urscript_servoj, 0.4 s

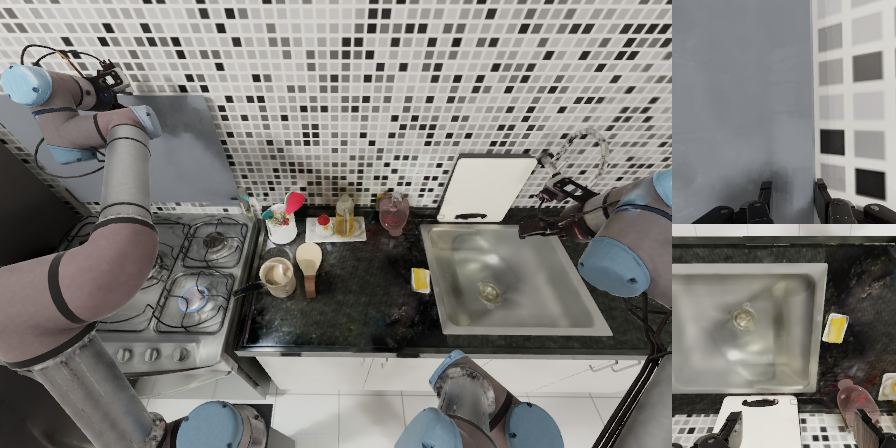R joints 45 -126 111 -95 -71 -41, 373 -397 451, 45 0 -89, 0 100 1, 87. L joints 111 -62 58 -141 -106 103, 778 690 552, 83 1 -56, 56 -1 83, 37. Camera -49 71 1006, 63 1 -78, 1 -100 0
servoj([0.7822, -2.1967, 1.9457, -1.6516, -1.2469, -0.7212]) # right
rq_move(1) # right
servoj([1.9377, -1.0837, 1.0155, -2.4543, -1.8578, 1.8001]) # left
rq_move(147) # left

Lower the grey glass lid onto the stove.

servoj([1.9407, -1.0975, 1.0434, -2.4517, -1.8624, 1.8033]) # left
rq_move(150) # left
